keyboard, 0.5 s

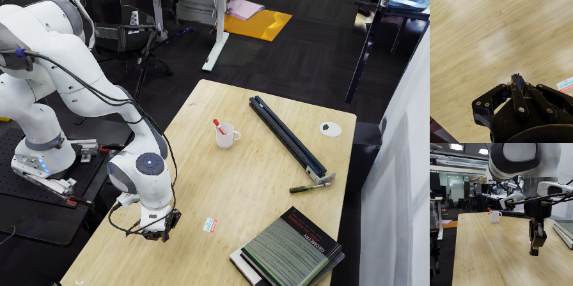R -160 1004 579, 0 100 0, 75 0 66, 10. Camera 1061, 0 71 70, 100 0 0

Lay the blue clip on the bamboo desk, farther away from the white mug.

> a10 f19 s22 q4 x10
